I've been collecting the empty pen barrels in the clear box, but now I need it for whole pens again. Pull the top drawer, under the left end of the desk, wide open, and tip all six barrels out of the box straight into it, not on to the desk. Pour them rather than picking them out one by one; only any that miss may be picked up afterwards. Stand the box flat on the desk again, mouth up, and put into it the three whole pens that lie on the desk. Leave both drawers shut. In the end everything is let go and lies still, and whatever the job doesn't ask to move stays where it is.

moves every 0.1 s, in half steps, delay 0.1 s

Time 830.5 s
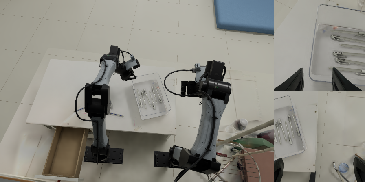C562 R568674342502587549600500497098 L501719391565575514532490406041

L562502531511510488500
L550500529511508488500
L540500527510506490500
L533502522509506492500
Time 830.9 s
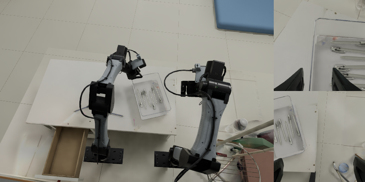C562 R568674342502587549600500497098 L510720393568572514528492404041

L530500520509506492500
L530500520509506492500
L531500518508506493500
L530502517508506493500
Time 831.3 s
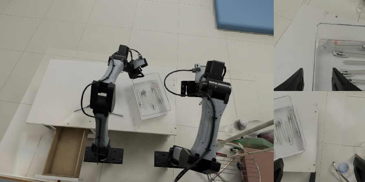C562 R568674342502587549600500497098 L513721395569571514527493404041

L527502517508506493500
L521502513506504492500
L516500512505504494500
L513500512505504494500
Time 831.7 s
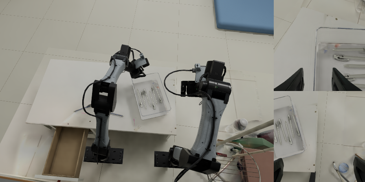C562 R568674342502587549600500497098 L515721396570570514525494403041

L512502511505504496500
L511502508504504495500
L510502507504502495500
L510502507505502496500
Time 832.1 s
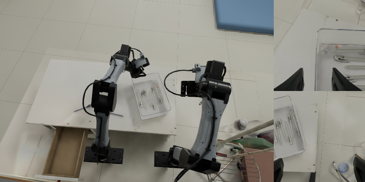C562 R568674342502587549600500497098 L516721396571569514525494403041

L508500506
L506502502
L501504498
L498506499
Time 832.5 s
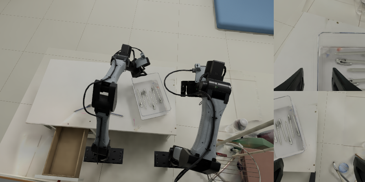C562 R568674342502587549600500497098 L517720397572568515524497403041

L498508496
L496506495
L496506495
L498506496
hold
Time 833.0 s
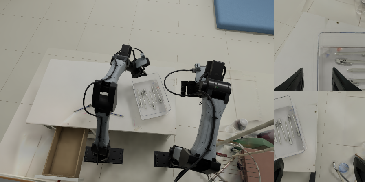C562 R568674342502587549600500497098 L517721397572568515524497403041

hold
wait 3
L502520501
L503536502
L505544504500502500500
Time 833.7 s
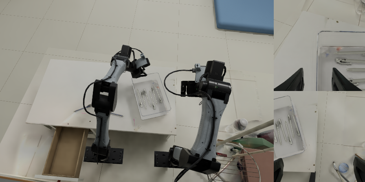C562 R568674342502587549600500497098 L517722397572568515524496403041

L505542506
L507536508
L508528506
L508520506
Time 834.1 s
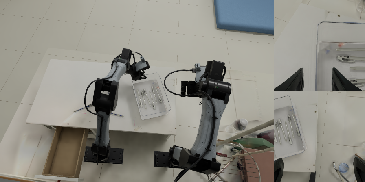C562 R568674342502587549600500497098 L517729397572568514524494403041

L508518506
L506518505
L506520505
L505520504
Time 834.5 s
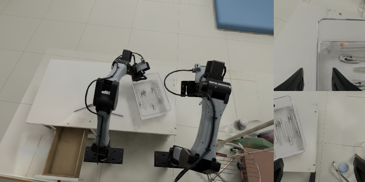C562 R568674342502587549600500497098 L518732397572568514524495403041

L505514504
L503510502
L503504502
L503504502
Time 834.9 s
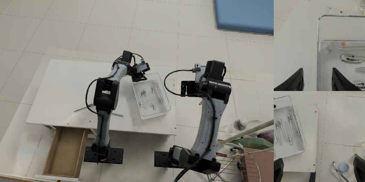C562 R568674342502587549600500497098 L518733397572568514524496403041

L504504501
L504504501
L503504500
hold
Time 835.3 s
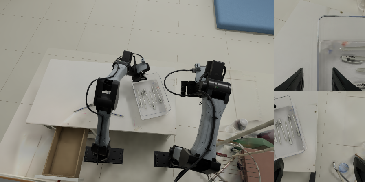C562 R568674342502587549600500497098 L518733397572568514523496403041

hold
hold
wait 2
L499500502500502500460
L499500502500502500460
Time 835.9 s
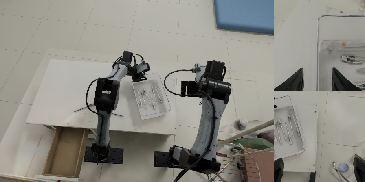C562 R568674342502587549600500497098 L518734397572568514523496403030

L499500502500500500482
hold
hold
hold
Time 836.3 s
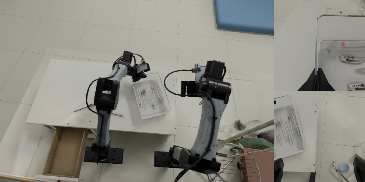C562 R568674342502587549600500497098 L518734397572568514523496403002

L500472500
L500444500
L481416499500500503499
L464390498500498503499
L440404491502498504499
L413422486502496507499
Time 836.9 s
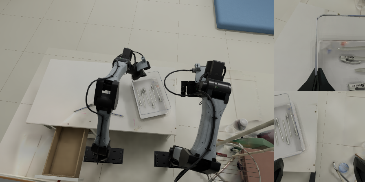C562 R568674342502587549600500497098 L517729397571570512522495403002

L399434483504494508499
L423440486505496506499
L430442481505498506499
L429446475504500505499
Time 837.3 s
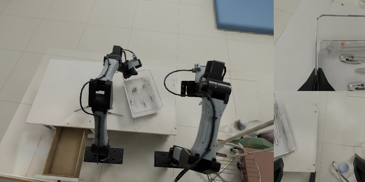C562 R568674342502587549600500497098 L503726397567573514525495403002

L416444473502498507499
L428444480504496505499
L427442478505496506499
L426440476507498508499
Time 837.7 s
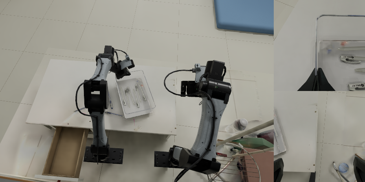C562 R568674342502587549600500497098 L491725396564575514527495404002

L416440473505498506499
L431442476505498506499
L428442477505496506499
L429438475507498508499
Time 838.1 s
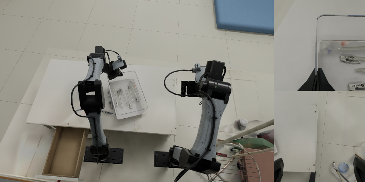C562 R568674342502587549600500497098 L479725394562577515529495404002

L419434475506496509499
L434434479507496508499
L429434475506496509499
L430438471506496509499
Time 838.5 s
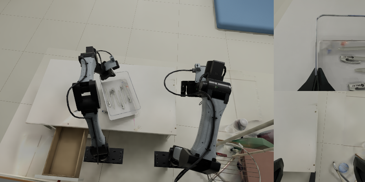C562 R568674342502587549600500497098 L468723393558580517531497405002

L419438465503496510499
L432440470504494508499
L432440467503494510499
L433442463502494511499
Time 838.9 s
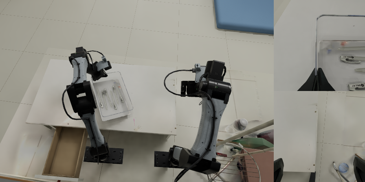C562 R568674342502587549600500497098 L456722391555582519534499406002

L422440460502494511499
L436442465500494510499
L432444460500494510499
L436448455499494512499
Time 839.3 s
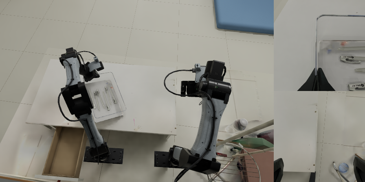C562 R568674342502587549600500497098 L444719388550584521537501407002

L426452448496492512499
L440452453497492510499
L439450451496490512499
L441450445495490514499
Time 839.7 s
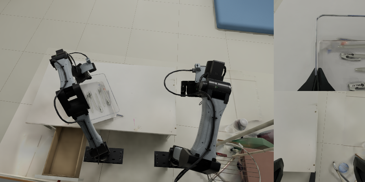C562 R568674342502587549600500497098 L433718384545586522541501409002

L433446436495488516499
L444444444498490513499
L445440440498490516499
L447442434497492518499
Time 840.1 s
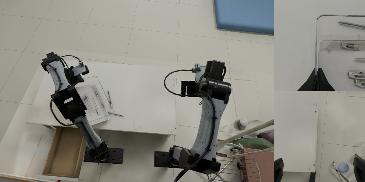C562 R568674342502587549600500497098 L424718379540589522546501411002

L439444428496490519499
L451448434495490516499
L453452428494490515499
L454456424491492516499
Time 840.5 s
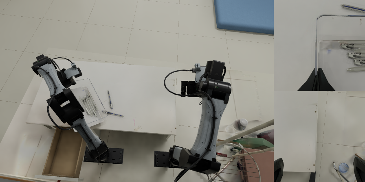C562 R568674342502587549600500497098 L413715373531592523551505414002

L448458415490490517499
L460462423489492515499
L461464422488492516499
L460464419488492516499
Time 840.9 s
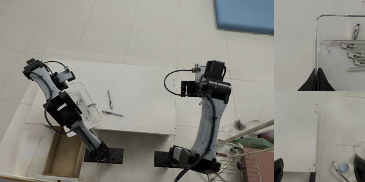C562 R568674342502587549600500497098 L403714365523595522554506416002

L452464410489490519499
L461464422490492517499
L461464422489492519499
L457468424487494521499
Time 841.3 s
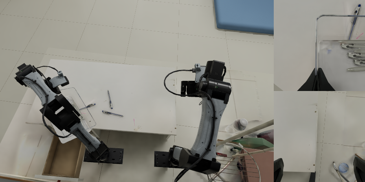C562 R568674342502587549600500497098 L395713356516597520558507419002

L448470415486492522499
L457470426489492519499
L456468425489492522499
L456470425488494523499
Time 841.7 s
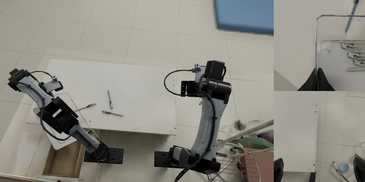C562 R568674342502587549600500497098 L386713348508598515561507421002

L446470418485492527499
L456468428488492523499
L453470426487492525499
L451472424483494527499
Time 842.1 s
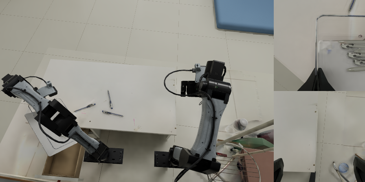C562 R568674342502587549600500497098 L378714340500599511564509424002

L443472416480492530499
L455470430483494527499
L454472427479492532499
L452472423476492539499
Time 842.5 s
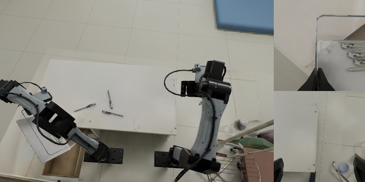C562 R568674342502587549600500497098 L370716332490599504566510426002

L459468430478492536499
L458466432474492543499
L459464438470490548499
L472468440467492552499
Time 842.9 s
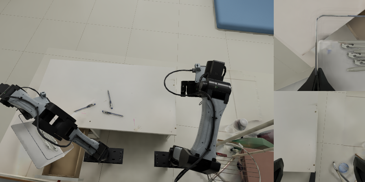C562 R568674342502587549600500497098 L365718325478597495567511427002

L479466445463490557499
L492462457463492560499
L499458464464490563499
L503456475463490564499
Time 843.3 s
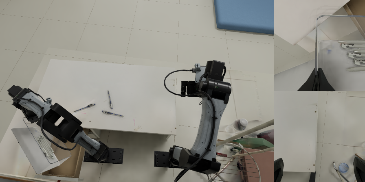C562 R568674342502587549600500497098 L366722319462590479565510425002

L504454481461490566499
L504452491463490567499
L509450494463490567499
L510446497465488568499
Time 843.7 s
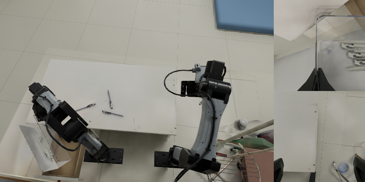C562 R568674342502587549600500497098 L371726321444575466562511422002

L510442497463488567499
L501444488471488556499
L502454484469488549499
L506458482470490545499
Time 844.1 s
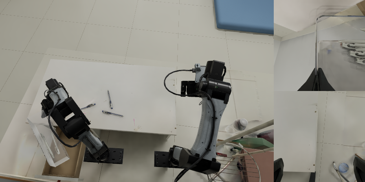C562 R568674342502587549600500497098 L374724325429557459559516421002

L508460486469490542499
L509462487470494538499
L509460487471494536499
L509456484472494534499
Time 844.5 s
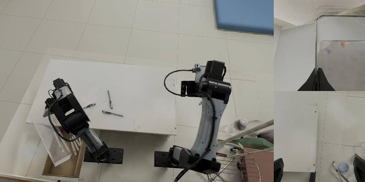C562 R568674342502587549600500497098 L376725327423544454558518421002

L511458485471494533499
L508456489472496531499
L503452490477498528499
L495446489482500524499
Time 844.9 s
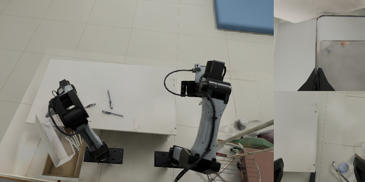C562 R568674342502587549600500497098 L378727326421535449559517421002

L493444490483500520499
L493446490484500518499
L494448491484500515499
L494452491485502514499
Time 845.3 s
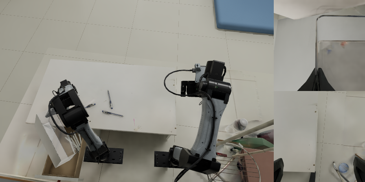C562 R568674342502587549600500497098 L378725326421532448559518421002

L495460494488502513499
L496470495490502510499
L498476496494500508499
L500484497
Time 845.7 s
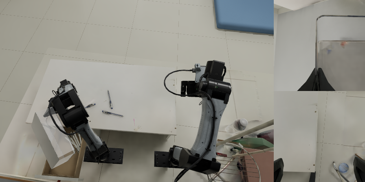C562 R568674342502587549600500497098 L378722325419525447558516420002

L500492500
L499496502
hold
hold
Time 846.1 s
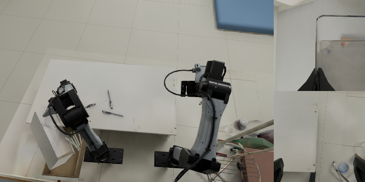C562 R568674342502587549600500497098 L378720325419523446557515419002

hold
hold
hold
hold
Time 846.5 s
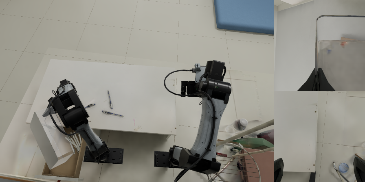C562 R568674342502587549600500497098 L378720325419523447557516420002

hold
L494502495507502490499
L487500491513502482499
L479498482521502471499
L471504471527502460499
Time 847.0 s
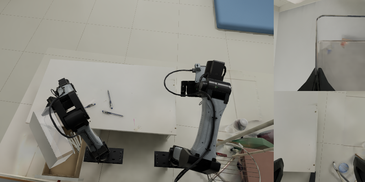C562 R568674342502587549600500497098 L376717325419527448557520420002

L468516469528504451499
L469522475529508447499
L469524482532510446499
L465516490536510447499
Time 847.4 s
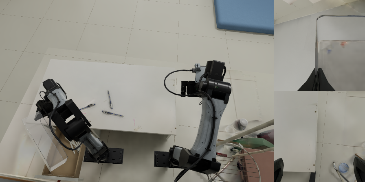C562 R568674342502587549600500497098 L371715318427548451563520425002

L465508494539508450499
L465506497539508450499
L470508503539506450499
L473514510539504450499
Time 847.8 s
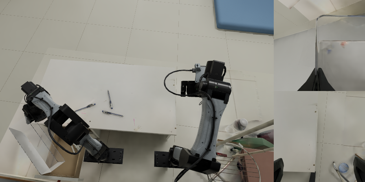C562 R568674342502587549600500497098 L364712313440569460569520430002

L480526517539502447499
L490534520540500445499
L503534522543496445499
L512528524545494446499
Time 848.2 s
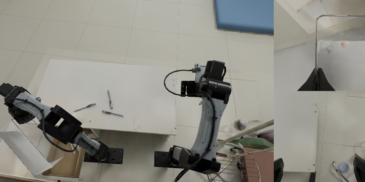C562 R568674342502587549600500497098 L357709312455585472575519436002

L524526535545490449499
L531526545547488450499
L537528557550484452499
L541526562550480452499
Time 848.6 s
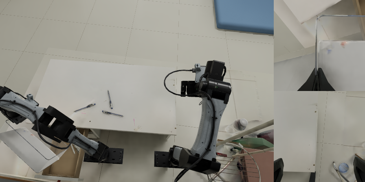C562 R568674342502587549600500497098 L357707315472595487581516443002

L542524571552476453499
L541520580552474456499
L543520594554472457499
L540518604555470459499
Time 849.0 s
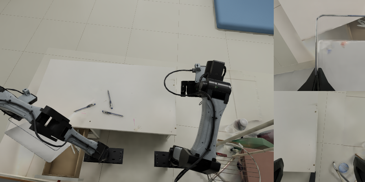C562 R568674342502587549600500497098 L361707322487599503588513454002

L536518616556468461499
L535518625557468463499
L526518606547476470499
L522522608547476473499
